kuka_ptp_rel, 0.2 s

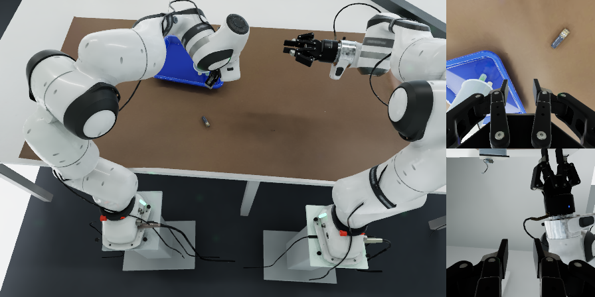R joints 6 -3 -9 -135 93 92 46, 495 -154 309, 9 100 0, -100 9 -1, 30. L joints -22 -1 -24 -122 20 119 62, 438 102 168, 18 24 -95, -90 43 -6, 40. Camera -293 27 1073, 44 2 -90, 6 -100 1

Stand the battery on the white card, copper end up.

L: PTP_REL {A1 -2.09, A2 -0.29, A3 -2.50, A4 -6.71, A5 6.01, A6 5.03, A7 -0.97}
L: GRIP(39.6)
